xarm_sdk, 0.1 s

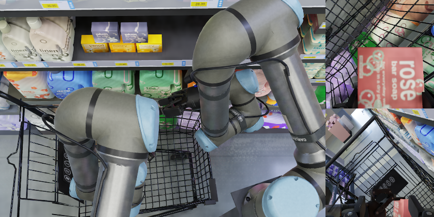R 411 -114 -179, 20 87 -44, 64 -46 -62, 61. L 392 -23 -360, 58 -13 -81, 74 51 44, 76. Camera 0 -11 920, 34 -10 -93, -31 -95 -2
right.set_servo_cartesian([410.8, -113.9, -179.3, -125.5, -40.8, 11.8])
right.set_gripper_position(594)
left.set_servo_cartesian([392.0, -22.9, -359.9, 151.2, 23.0, 112.4])
left.set_gripper_position(738)

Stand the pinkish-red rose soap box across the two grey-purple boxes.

right.set_servo_cartesian([436.0, -108.7, -232.6, -123.7, -35.6, 14.4])
right.set_gripper_position(597)
left.set_servo_cartesian([431.0, -17.7, -311.3, 134.8, 14.2, 93.5])
left.set_gripper_position(353)
